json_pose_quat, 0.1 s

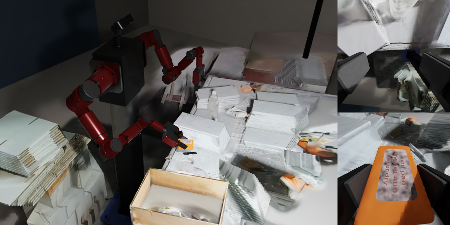R 463 -143 135, 77 23 -60, 29 -96 0, 58. L 384 420 203, 1 -2 -100, -2 -100 2, 78. Camera 869 -1536 1344, -28 78 -56, 94 34 0
{"right": {"position": [0.463, -0.143, 0.135], "rotation": [0.062, -0.885, -0.130, -0.443], "gripper": 0.058}, "left": {"position": [0.384, 0.420, 0.203], "rotation": [0.012, 1.000, -0.010, 0.007], "gripper": 0.078}}

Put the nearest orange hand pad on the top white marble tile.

{"right": {"position": [0.465, -0.110, 0.170], "rotation": [0.095, -0.872, -0.190, -0.440], "gripper": 0.045}}
